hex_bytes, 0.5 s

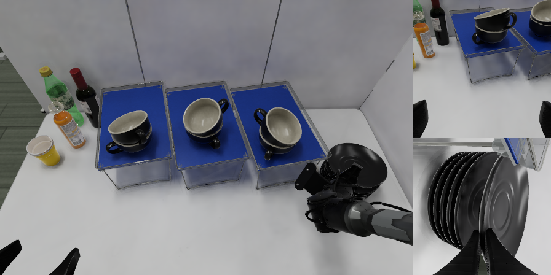R 357 616 332, 58 56 60, 38 -83 40, 4. L -272 461 115, 13 44 89, 99 -4 -13, 101. Camera 732, 0 79 61, 100 0 0

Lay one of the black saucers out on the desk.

8067FF7FE8048067F9FFF800800800800800800000
